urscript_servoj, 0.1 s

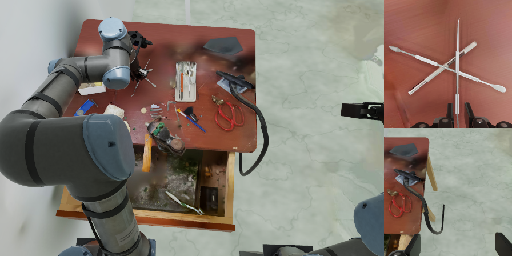R joints -73 -53 -111 -78 82 15, 368 -371 425, 49 0 -87, -1 -100 -1, 88. L joints -82 -119 -96 -50 88 26, 661 246 49, 9 -3 -100, -32 -95 0, 17. Camera 74 8 1012, 37 1 -93, 3 -100 0
servoj([-1.2736, -0.9209, -1.9326, -1.3679, 1.4315, 0.2680]) # right
rq_move(0) # right
servoj([-1.4399, -2.0729, -1.6832, -0.8672, 1.5286, 0.4533]) # left
rq_move(206) # left

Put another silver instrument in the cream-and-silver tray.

servoj([-1.4449, -2.0942, -1.6698, -0.8598, 1.5310, 0.4478]) # left
